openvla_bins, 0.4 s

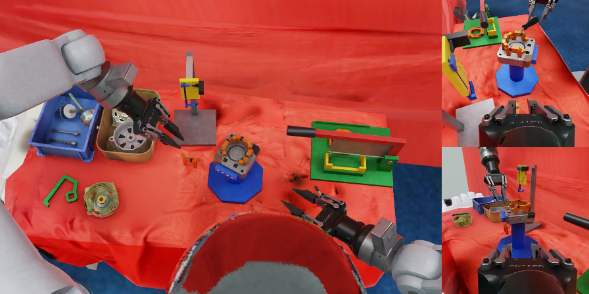R 150 107 1051, -70 -40 59, 67 -66 34, 35. L -95 -12 1110, 62 53 57, -31 84 -44, 21. Camera 1107, 0 -46 -89

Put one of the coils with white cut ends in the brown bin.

128 128 128 128 128 128 85 149 120 66 130 130 139 54
